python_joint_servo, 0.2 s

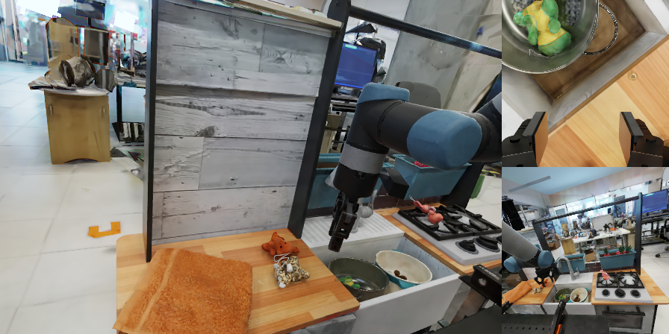R joints -184 -41 99 -148 -87 124, 634 105 181, 0 4 -100, -79 61 3, 47. Camera 266 489 490, 85 -39 -35, -36 -92 15
arm.servo_j([-3.204, -0.719, 1.732, -2.578, -1.525, 2.168])
arm.gripper.move(0.047)

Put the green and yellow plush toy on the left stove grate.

arm.servo_j([-3.320, -0.674, 1.767, -2.657, -1.486, 2.042])
arm.gripper.move(0.046)
